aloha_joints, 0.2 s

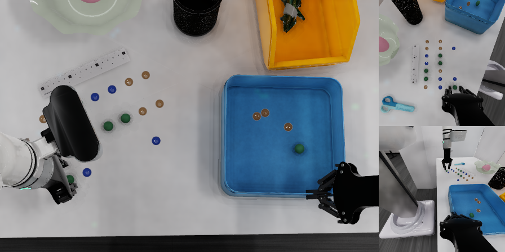R joints 5 109 -66 -68 -119 -102 67, 218 -216 51, 2 67 -74, 100 -3 1, 3. L joints -45 -80 154 101 121 60 -189, 250 171 34, 5 -9 -99, -91 -42 0, 27. Camera 149 2 850, 22 -3 -98, -1 -100 3
[-0.793, -1.399, 2.691, 1.768, 2.116, 1.048, -3.291, 0.43, 0.095, 1.896, -1.144, -1.188, -2.072, -1.782, 1.166, 0.04]

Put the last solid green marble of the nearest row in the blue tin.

[-0.770, -1.439, 2.715, 1.718, 2.146, 1.017, -3.276, 0.43, 0.095, 1.896, -1.144, -1.188, -2.072, -1.782, 1.166, 0.00]
